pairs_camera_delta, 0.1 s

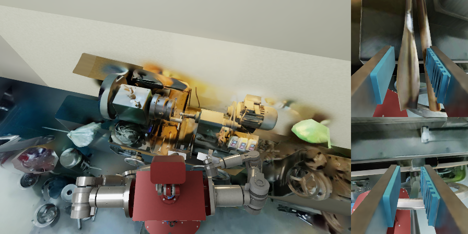R 243 284 1357, 20 13 97, 94 25 -23, 20. L 91 256 1464, 50 -6 87, 87 6 -49, 32. Camera 1406, 0 -48 -88

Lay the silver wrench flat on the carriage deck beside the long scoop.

R: position x=+0 y=+0 z=+0 rotation rx=+0.1 ry=-0.1 rz=+0.1 grip=-1 | L: position x=+0 y=-3 z=-5 rotation rx=+0.0 ry=+0.0 rz=-0.1 grip=-2
